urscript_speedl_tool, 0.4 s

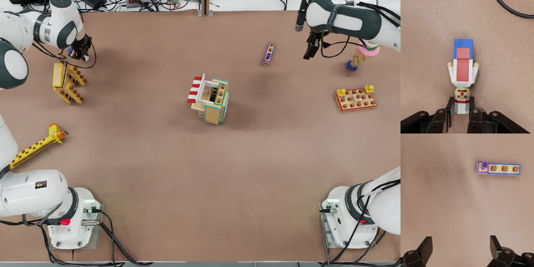R 418 836 667, 0 100 -1, 29 1 96, 82. L -574 1011 783, -21 97 9, 48 2 88, 23. Camera 1038, -1 94 35, 100 1 0

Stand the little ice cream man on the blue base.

speedl(in_tool([0.000, 0.000, 0.000, 0.00, 0.00, 0.00]), a=5) # right
rq_move(24) # right
speedl(in_tool([-0.102, -0.031, -0.086, 0.09, -0.28, 0.02]), a=5) # left
rq_move(255) # left
